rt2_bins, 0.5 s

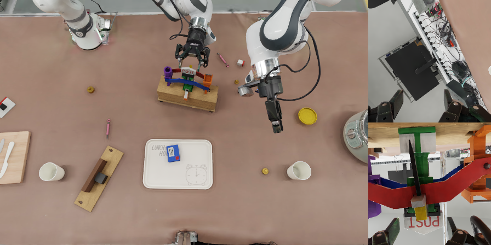R 334 21 244, 98 -20 1, 20 98 0, 69. L 622 314 326, 94 19 -29, -35 45 -82, 60. Camera 852 20 1050, -33 -2 -94, -1 100 -2

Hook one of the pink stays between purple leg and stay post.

0 121 130 128 128 128 128 45 128 128 128 128 128 128 74
